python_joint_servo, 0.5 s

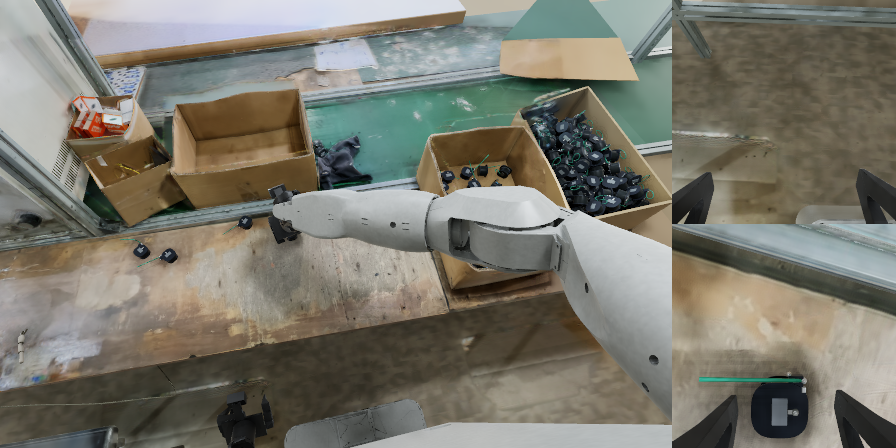R joints -56 -11 93 57 -109 -31 -42, 646 82 34, 33 9 -94, 25 -97 -1, 59. L joints -28 5 3 -68 4 -4 4, 261 288 -215, 69 0 -72, 1 -100 0, 89. Torso joints -155. Base. Head -12 58. Camera 167 47 837, 50 -10 -86, -21 -98 -1
right.servo_j([-0.972, -0.186, 1.625, 1.003, -1.894, -0.541, -0.728])
right.gripper.move(0.059)
left.servo_j([-0.489, 0.081, 0.051, -1.185, 0.068, -0.066, 0.075])
left.gripper.move(0.089)
torso.move(-0.155)
base.move(0.000, 0.000, 0.000)
head.move(-0.211, 1.017)

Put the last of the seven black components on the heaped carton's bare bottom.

right.servo_j([-0.938, -0.163, 1.588, 0.955, -1.833, -0.550, -0.693])
right.gripper.move(0.016)
